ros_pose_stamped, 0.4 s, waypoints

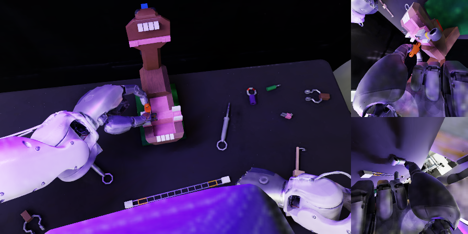R 252 -130 40, -22 49 -84, -91 -41 0, 32, tips -49 -71 195, -47 -115 200, -27 -77 97, -7 -80 92, 12 -87 82. L 483 42 192, 7 -71 -70, 100 8 1, 18, tips -45 78 187, -44 111 194, -27 81 96, -7 82 90, 12 88 79. Camera 173 13 798, 42 -6 -91, -13 -99 0
right_pose: {position: {x: 0.2516, y: -0.1300, z: 0.0402}, orientation: {x: -0.807, y: 0.520, z: 0.236, w: 0.151}}
right_gripper: {position: 0.0323}
right_thumb: {thumb_x: -0.0492, thumb_y: -0.0714, thumb_z: 0.1952}
right_index: {index_x: -0.0466, index_y: -0.1150, index_z: 0.1999}
right_middle: {middle_x: -0.0274, middle_y: -0.0771, middle_z: 0.0971}
right_ring: {ring_x: -0.0072, ring_y: -0.0797, ring_z: 0.0922}
right_little: {little_x: 0.0119, little_y: -0.0868, little_z: 0.0818}
left_pose: {position: {x: 0.4825, y: 0.0416, z: 0.1919}, orientation: {x: 0.626, y: 0.676, z: -0.259, w: 0.290}}
left_gripper: {position: 0.0181}
left_thumb: {thumb_x: -0.0453, thumb_y: 0.0778, thumb_z: 0.1874}
left_index: {index_x: -0.0441, index_y: 0.1115, index_z: 0.1935}
left_middle: {middle_x: -0.0267, middle_y: 0.0808, middle_z: 0.0962}
left_ring: {ring_x: -0.0071, ring_y: 0.0820, ring_z: 0.0895}
left_little: {little_x: 0.0121, little_y: 0.0882, little_z: 0.0790}

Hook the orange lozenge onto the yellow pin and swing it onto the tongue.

right_pose: {position: {x: 0.2516, y: -0.1301, z: 0.0403}, orientation: {x: -0.807, y: 0.520, z: 0.236, w: 0.151}}
right_gripper: {position: 0.0337}
right_thumb: {thumb_x: -0.0490, thumb_y: -0.0719, thumb_z: 0.1951}
right_index: {index_x: -0.0463, index_y: -0.1142, index_z: 0.1997}
left_pose: {position: {x: 0.4811, y: 0.0360, z: 0.1907}, orientation: {x: 0.618, y: 0.675, z: -0.270, w: 0.300}}
left_gripper: {position: 0.0018}
left_thumb: {thumb_x: -0.0454, thumb_y: 0.0777, thumb_z: 0.1874}
left_middle: {middle_x: -0.0266, middle_y: 0.0808, middle_z: 0.0963}
